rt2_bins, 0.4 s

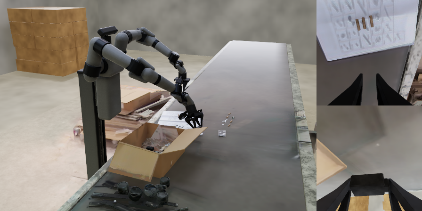R 561 -21 101, 44 -24 -86, 46 89 -1, 48. L 350 392 176, 0 0 -100, -100 -2 0, 18. Camera 903 -1660 839, -32 89 -34, 94 34 0

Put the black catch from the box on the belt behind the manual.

0 139 144 96 128 125 125 240 128 128 128 128 128 128 200
